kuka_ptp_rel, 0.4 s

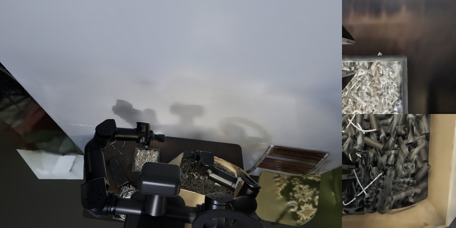R joints -32 -49 66 -118 29 67 73, 359 -233 109, 2 0 -100, 99 -11 2, 8. L joints -85 27 -117 -89 44 54 -34, 460 153 112, 0 0 -100, -100 -5 0, 39. Camera -82 -44 1357, 57 4 -82, 11 -99 3

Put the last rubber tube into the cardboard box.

R: GRIP(0.0)
L: PTP_REL {A1 4.63, A2 -2.14, A3 -0.37, A4 5.94, A5 -1.28, A6 -3.06, A7 1.43}
L: GRIP(17.5)
